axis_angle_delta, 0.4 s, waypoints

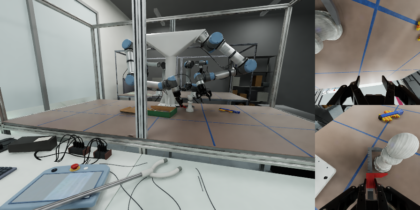R 272 167 55, -18 33 -93, 88 48 0, 26. L 380 400 133, 61 26 -74, -23 96 15, 75. Camera 1688 256 341, -95 -23 -20, -24 97 0

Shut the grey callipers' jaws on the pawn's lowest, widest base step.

right position: 0.5 0.4 -1.4; rotation: 0.94 -0.16 0.31 0.2; gripper: 0.0
left gripper: 7.5
